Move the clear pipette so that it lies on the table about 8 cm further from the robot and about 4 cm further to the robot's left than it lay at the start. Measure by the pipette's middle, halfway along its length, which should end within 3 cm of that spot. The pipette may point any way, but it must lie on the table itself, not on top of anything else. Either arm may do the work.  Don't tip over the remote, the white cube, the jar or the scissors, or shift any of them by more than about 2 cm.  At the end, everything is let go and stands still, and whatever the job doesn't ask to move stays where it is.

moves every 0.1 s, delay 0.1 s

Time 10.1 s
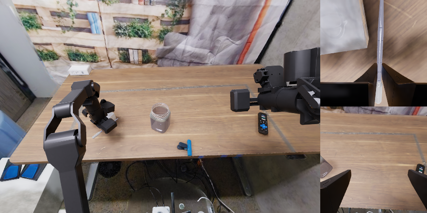C546 R568583343494567574599497510086 L427644361497600498578501438004

L499505502500504500496
L500506501499504500496
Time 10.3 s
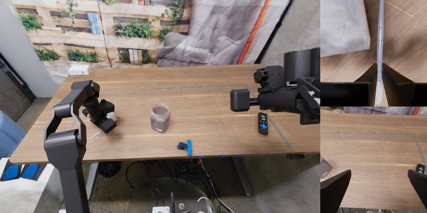C546 R568583343494567574599497510086 L426644362497600498577501436004

L499506501499503500496
L499505501500503500496
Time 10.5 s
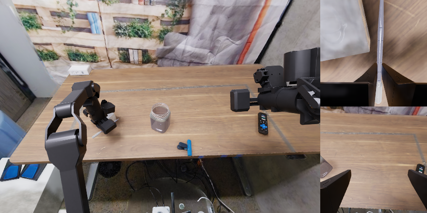C546 R568583343494567574599497510086 L426645362497600498575501434004

L499505502500503500496
L500506501500503500496
